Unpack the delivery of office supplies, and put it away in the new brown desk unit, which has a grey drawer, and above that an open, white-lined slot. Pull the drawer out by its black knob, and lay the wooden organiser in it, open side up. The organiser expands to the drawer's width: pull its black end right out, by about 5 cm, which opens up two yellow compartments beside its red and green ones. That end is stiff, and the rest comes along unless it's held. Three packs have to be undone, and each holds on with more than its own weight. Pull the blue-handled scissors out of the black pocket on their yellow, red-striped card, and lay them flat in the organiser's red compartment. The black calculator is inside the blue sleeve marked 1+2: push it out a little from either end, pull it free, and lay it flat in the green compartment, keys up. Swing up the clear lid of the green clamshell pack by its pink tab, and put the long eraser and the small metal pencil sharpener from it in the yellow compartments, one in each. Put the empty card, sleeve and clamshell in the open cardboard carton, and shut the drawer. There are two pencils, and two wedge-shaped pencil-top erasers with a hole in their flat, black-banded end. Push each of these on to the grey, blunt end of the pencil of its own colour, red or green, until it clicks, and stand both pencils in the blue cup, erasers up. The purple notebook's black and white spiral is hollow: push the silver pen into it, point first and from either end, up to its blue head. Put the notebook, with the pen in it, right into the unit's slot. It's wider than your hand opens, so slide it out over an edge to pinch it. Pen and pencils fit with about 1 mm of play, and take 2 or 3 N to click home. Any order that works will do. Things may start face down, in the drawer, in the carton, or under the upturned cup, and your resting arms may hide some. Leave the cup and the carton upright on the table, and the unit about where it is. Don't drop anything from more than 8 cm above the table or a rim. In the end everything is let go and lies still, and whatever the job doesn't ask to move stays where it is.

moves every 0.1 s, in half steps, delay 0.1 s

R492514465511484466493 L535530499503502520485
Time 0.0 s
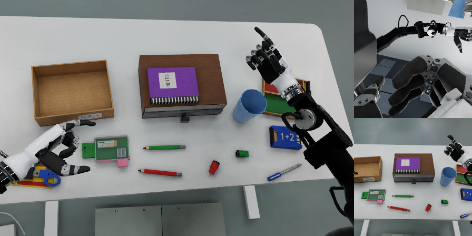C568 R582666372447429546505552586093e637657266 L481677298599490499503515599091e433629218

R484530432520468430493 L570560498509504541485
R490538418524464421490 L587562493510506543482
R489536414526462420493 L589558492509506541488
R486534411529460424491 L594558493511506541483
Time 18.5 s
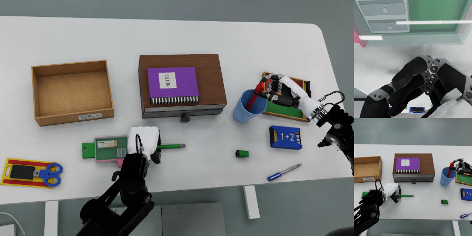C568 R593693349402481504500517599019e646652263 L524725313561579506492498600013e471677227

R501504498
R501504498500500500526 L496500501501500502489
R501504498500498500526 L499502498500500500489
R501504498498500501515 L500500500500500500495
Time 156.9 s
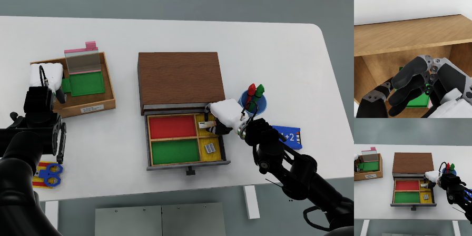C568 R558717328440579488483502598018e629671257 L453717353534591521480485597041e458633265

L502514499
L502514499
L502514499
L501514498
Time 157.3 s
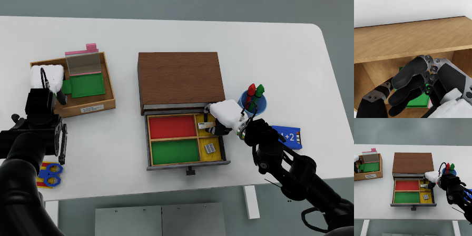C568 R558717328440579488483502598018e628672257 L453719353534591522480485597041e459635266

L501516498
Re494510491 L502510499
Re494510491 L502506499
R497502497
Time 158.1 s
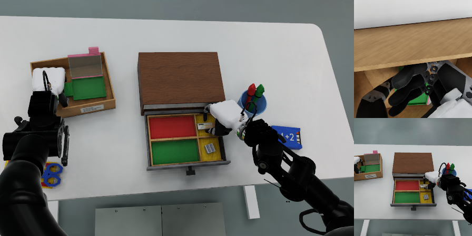C568 R559717328440579488483502599027e628673256 L453721353534591522479485597048e459637266

hold
hold
hold
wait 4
R502474499 L500472500
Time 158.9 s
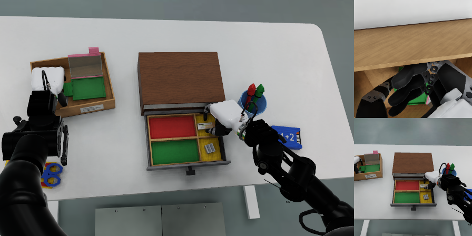C568 R558717328440579488483501599027e628673256 L453721353534591522479485597048e458635265

R503446497 L500444500
R514434496 L497424503
R523438492 L495422504
R517466495 L482428472498508501500
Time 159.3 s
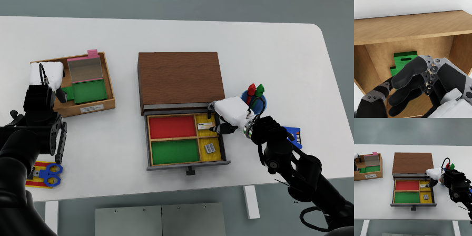C568 R561706326440579488483502598027e629672256 L454709352535591521479486597048e453625263

R506490500 L472434441496514501500
L455454419496512501500
L453472409496510499500
Re490508494 L451490403496506499500
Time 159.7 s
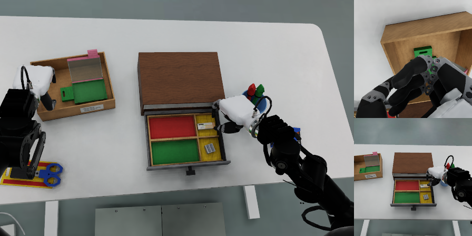C568 R562704326440579489483501599027e630672256 L447701334536592512490491599048e443613251

Re490508494 L453496405498506501500
R497502497 L455504402498506501500
L455508402498506499500e469490425
L456516400496506499500e475496430
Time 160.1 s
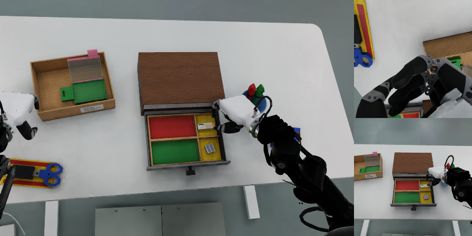C568 R561704326440579488483501599027e629673255 L441701318537592509496492600048e438610240

L450528393494506500500
L454538399494508500500
L457544404494510502500
L469562432494510502500
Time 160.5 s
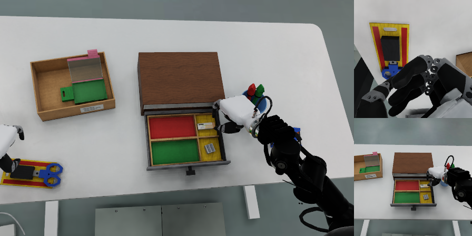C568 R562705326440579488483501599027e629673255 L431709297538593504504495600048e435612232

L480576456494508500500
L498554476494506500500
L505524486
L504504499
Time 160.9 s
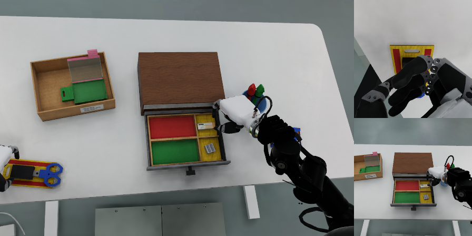C568 R562705326440579488483501599027e629673255 L429717293538593500506497600048e434616234

hold
L504502499
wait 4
L500510500
L501520498
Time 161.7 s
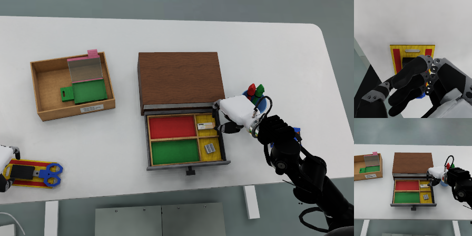C568 R562705326440579488483501599027e629673255 L430718293538593500507497600049e435617235

L501522496
L501514498
L500510500
L500510500e497512490
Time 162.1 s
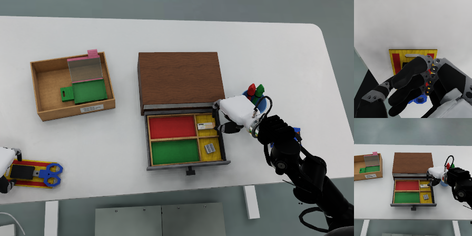C568 R562705326440579488483501599027e629673255 L430721292538593500507498600049e435619235

L500512500e497514488
L491520482
L491518484
L499506498
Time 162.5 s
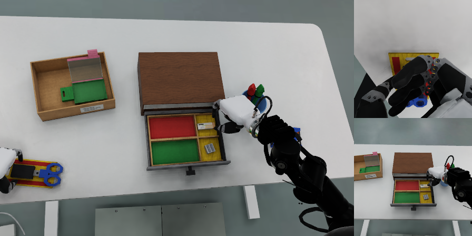C568 R562705326440579488483501599027e629673255 L430723292538593500507498600049e435621235

hold
L500502500500498500481
L500504500500498500481
L500504500500498500492
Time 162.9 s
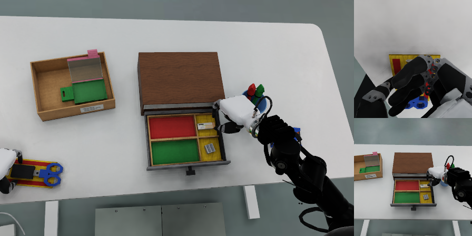C568 R562705326440579488483501599027e629673255 L430724292538593500506498600034e435621235

hold
L498500501502500499468
L500500500502500499468
L498500501500500500472
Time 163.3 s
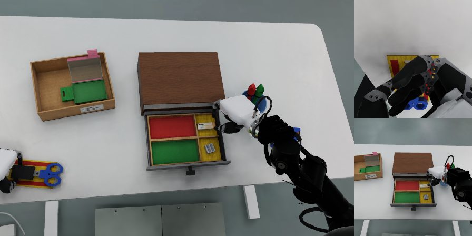C568 R562705326440579488483501599027e629673255 L430724292538593500506497600033e434621234

L500500500500500500472
L500500500500500500472
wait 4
L500470500
L498440501
L498414523
L505404540
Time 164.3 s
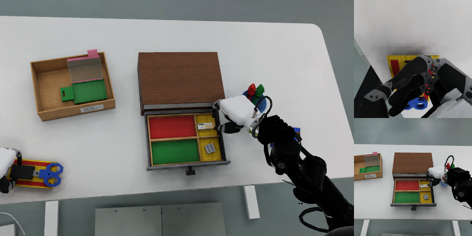C568 R562705326440579488483501599027e629673255 L431713293538592498507499600033e434614231

L537412558
L561430566
L582446567
L588454563
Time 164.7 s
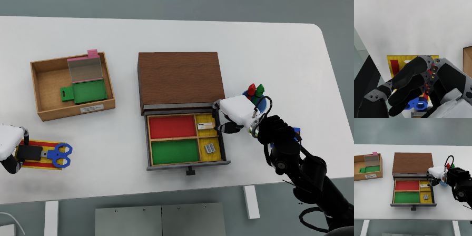C568 R562705326440579488483501599027e629673255 L444700306537593500505498600033e435608230

L595462561
L597466561
L599472560e510514545
L601474560e514518552
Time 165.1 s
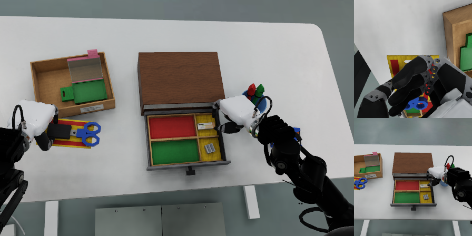C568 R562705326440579488483501599027e629673255 L463693319538593502505496600033e437609238

L599494544
L602490549
L606484556
L604486557
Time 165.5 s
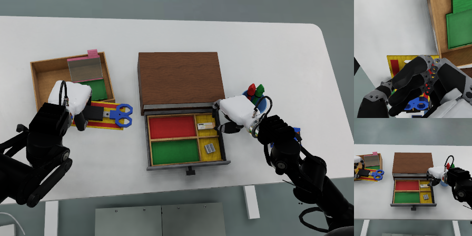C568 R562705326440579488483501599027e629673255 L482691329538593501504497600033e443612250

L606490554
L608492554
L609496551
L611500551
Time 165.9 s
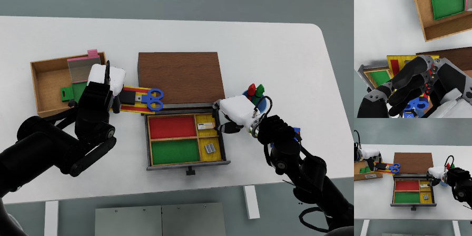C568 R562705326440579488483501599027e630672256 L499689339538593501505497600033e454614263

R490456517508492506505 L613506548
R482410534515486510505 L612510546
R477390552516488512507 L610520540
R474396557510492514506 L611530536
